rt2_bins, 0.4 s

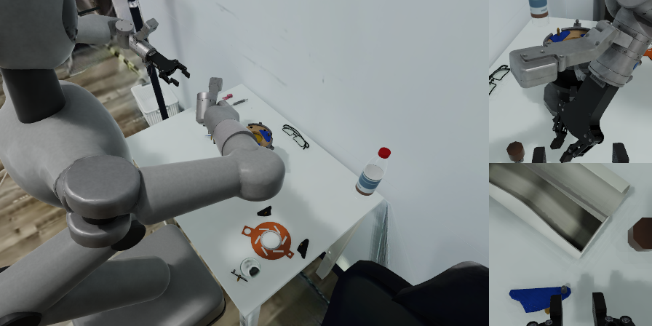R 458 143 74, 38 42 -82, 75 -67 1, 22. L 402 262 248, 28 -91 -31, -96 -29 0, 50. Camera 21 -565 878, 39 49 -78, 78 -63 0

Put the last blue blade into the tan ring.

0 124 130 119 128 128 128 177 128 128 128 128 128 128 74
